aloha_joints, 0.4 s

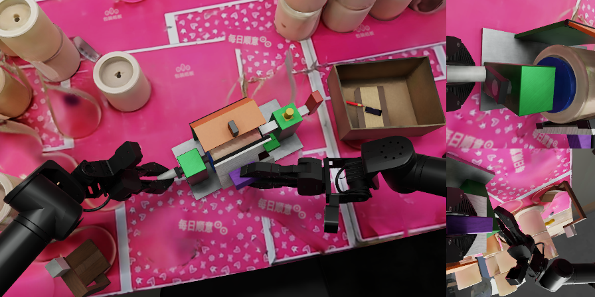R joints -49 -66 96 -100 27 -29 -20, 347 -63 161, 30 92 -23, 41 9 91, 24. L joints -59 60 -83 -101 41 28 -39, 407 134 74, 4 -58 -81, -97 -21 10, 22. Camera 213 28 1021, 24 -6 -97, -25 -97 0
[-1.029, 1.043, -1.457, -1.754, 0.713, 0.494, -0.677, 0.21, -0.864, -1.157, 1.678, -1.748, 0.470, -0.504, -0.342, 0.22]

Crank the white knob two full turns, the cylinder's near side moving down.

[-1.036, 1.041, -1.453, -1.748, 0.707, 0.493, -0.676, 0.00, -0.864, -1.157, 1.678, -1.748, 0.470, -0.504, -0.342, 0.00]
